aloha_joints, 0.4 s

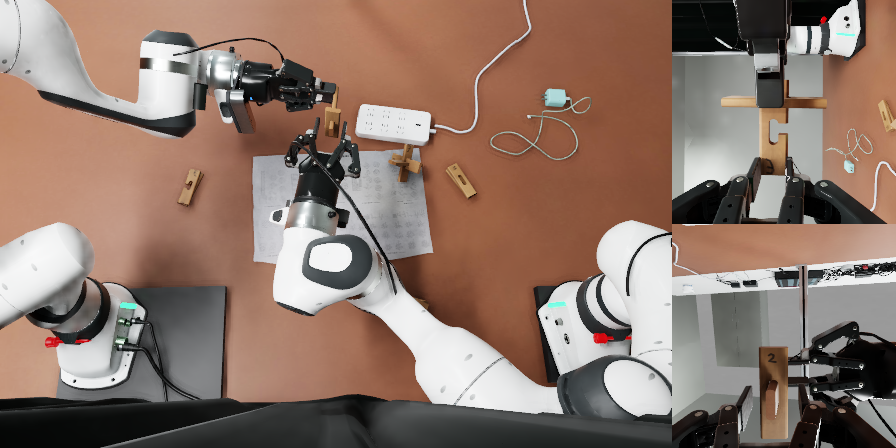R joints -32 -67 102 -113 -33 127 -64, 303 26 315, 98 -18 -1, 18 98 1, 48. L joints 32 26 -68 -132 -96 121 -121, 376 29 314, -17 -99 0, 0 0 -100, 27. Camera -165 29 1102, 33 -1 -94, -1 -100 1
[0.556, 0.454, -1.178, -2.297, -1.681, 2.105, -2.119, 0.30, -0.560, -1.170, 1.784, -1.980, -0.577, 2.209, -1.121, 0.54]

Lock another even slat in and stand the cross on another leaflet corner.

[0.556, 0.454, -1.179, -2.297, -1.681, 2.106, -2.119, 0.00, -0.463, -1.121, 1.798, -1.951, -0.502, 2.106, -1.100, 0.54]
